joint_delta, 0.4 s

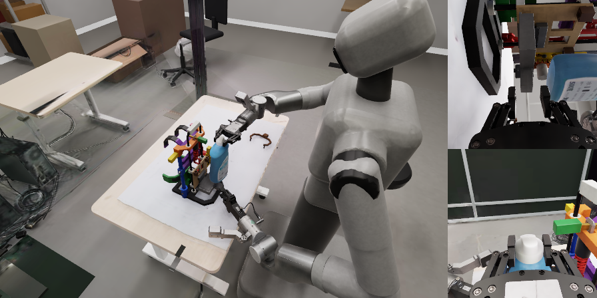R joints 27 44 -50 -103 48 -3 36, 382 43 280, 17 98 3, 98 -17 2, 31. L joints 31 15 12 -93 -87 16 -32, 345 104 62, 85 -52 0, -1 -2 100, 28. Camera 95 614 844, 32 -65 -69, -90 -44 0

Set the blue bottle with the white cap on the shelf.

R542450482585499490573469 L500500500500500500500501
